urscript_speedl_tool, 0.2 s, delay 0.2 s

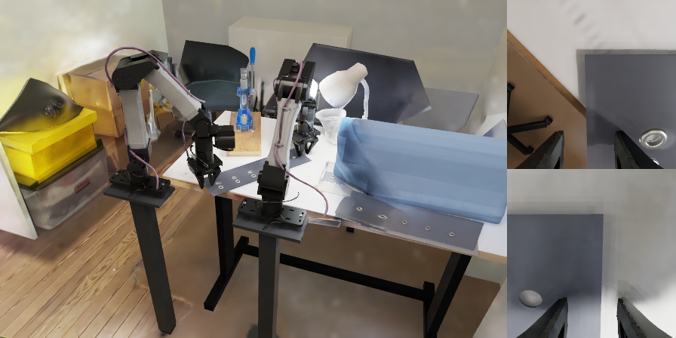R 190 799 1268, 0 100 -1, 86 0 51, 31. L -161 798 1066, -1 100 -1, 86 2 51, 31. Camera 816, 0 57 82, 100 0 0

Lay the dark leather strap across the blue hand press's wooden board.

speedl(in_tool([0.005, 0.000, 0.001, 0.00, 0.00, 0.00]), a=5) # right
rq_move(184) # right
speedl(in_tool([0.001, 0.000, 0.002, 0.00, 0.00, -0.01]), a=5) # left
rq_move(184) # left
